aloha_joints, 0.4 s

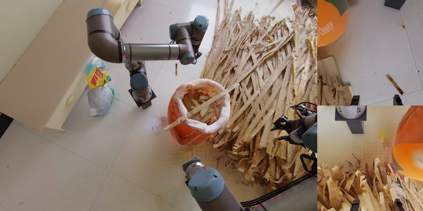R joints 89 -96 81 -67 -91 0, 400 -269 715, -13 -2 -99, -1 100 -2, 46. L joints 67 -106 120 -103 -90 -38, 388 373 513, 0 1 -100, -27 96 1, 46. Camera -113 -28 1490, 14 22 -97, 85 -53 0
[1.173, -1.845, 2.088, -1.804, -1.571, -0.660, 0.52, 1.552, -1.671, 1.406, -1.164, -1.591, -0.008, 0.52]

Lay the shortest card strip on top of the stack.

[1.173, -1.845, 2.088, -1.804, -1.571, -0.660, 0.52, 1.530, -1.677, 1.410, -1.163, -1.594, -0.030, 0.53]
